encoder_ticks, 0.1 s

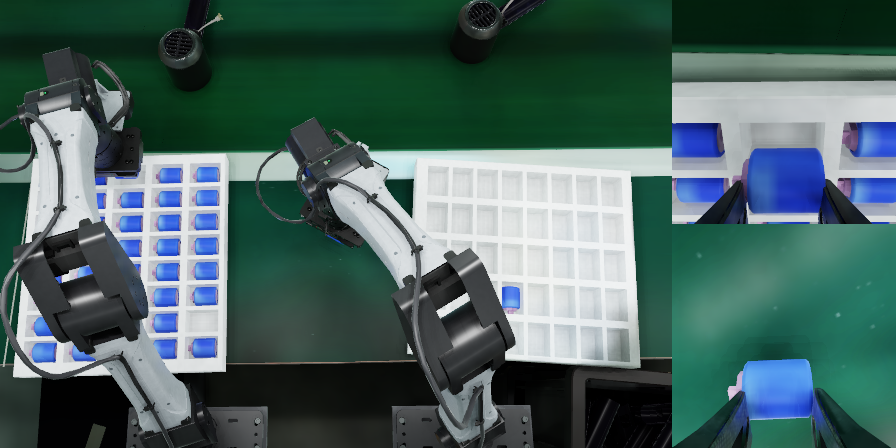R joints 30 113 82 -60 0 60, 311 -17 55, -1 0 -100, -50 -87 1, 33. L joints 17 122 101 -67 0 16, 402 324 82, 5 2 -100, 2 -100 -2, 36. Camera 49 -9 1060, 26 0 -97, -1 -100 0
2391,3336,2981,1369,2044,2734,33,2241,3432,3199,1289,2045,2228,36

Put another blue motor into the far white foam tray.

2391,3342,2974,1380,2047,2735,22,2241,3452,3203,1290,2046,2228,24
